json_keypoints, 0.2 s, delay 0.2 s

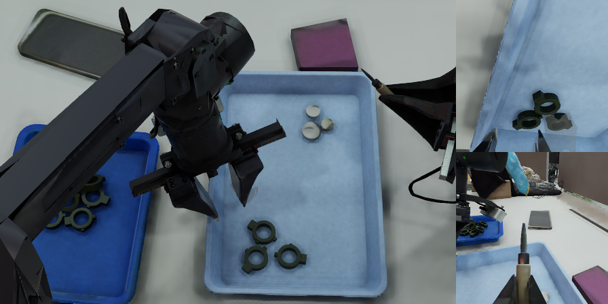R 461 -175 122, 32 95 -1, 95 -32 -3, 10. L 362 6 62, -25 -21 -94, 36 -93 11, 34. Camera 12 -18 860, 46 3 -89, 0 -100 -3
{"right": {"points": [421.7, -288.7, 122.9, 446.5, -170.3, 122.5, 474.8, -180.0, 121.5]}, "left": {"points": [392.7, 31.6, 175.3, 372.1, -19.1, 65.1, 352.8, 31.1, 58.9]}}

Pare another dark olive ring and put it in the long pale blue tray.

{"right": {"points": [421.7, -288.7, 123.0, 451.2, -172.0, 122.4, 470.1, -178.4, 121.7]}, "left": {"points": [407.4, 86.7, 178.8, 385.2, 34.4, 69.8, 378.5, 86.0, 59.3]}}
